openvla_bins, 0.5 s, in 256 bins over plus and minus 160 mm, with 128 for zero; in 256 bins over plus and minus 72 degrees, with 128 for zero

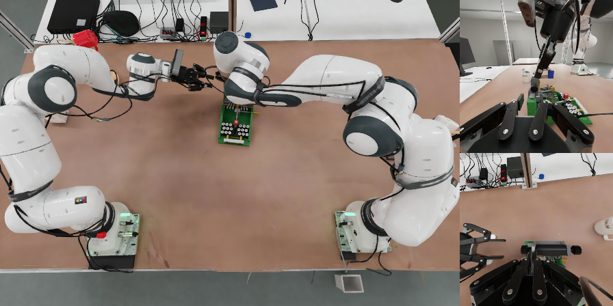R 6 -310 1028, 5 2 100, 99 10 -5, 8. L -87 -326 1065, 97 18 15, -12 93 -35, 41. Camera 1054, -1 -35 -94

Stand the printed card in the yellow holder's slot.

129 125 116 128 128 128 55 128 128 128 128 128 128 120
